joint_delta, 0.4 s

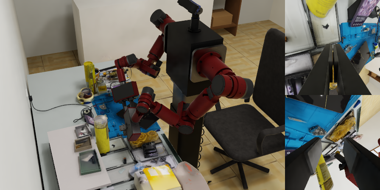R joints 135 -109 52 75 45 -85 10, 369 -5 119, 0 70 -71, -70 51 50, 37. L joints -109 -114 114 -103 -7 108 -27, 444 166 105, 16 -46 -87, -13 -89 45, 1. Camera 834 1470 1276, -29 -77 -56, -94 35 0

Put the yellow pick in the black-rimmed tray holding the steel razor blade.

R500500500500500500500499 L452577443448572580607499
